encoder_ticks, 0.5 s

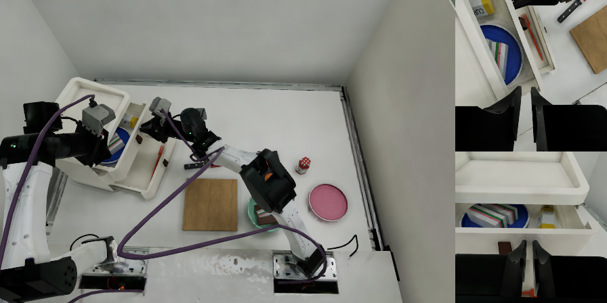R joints 47 132 97 37 -31 0, 390 229 213, 23 97 1, 97 -23 1, 7. L joints 11 69 81 -70 27 37, 262 298 279, 54 -36 -76, -55 -83 0, 13. Camera -89 -42 963, 47 0 -88, 3 -100 2
2578,3548,3147,2470,1698,2045,7,2174,2832,2965,1249,2353,2473,13

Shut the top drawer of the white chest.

2623,3711,3416,2341,1738,2050,8,2175,2833,2954,1251,2357,2478,13
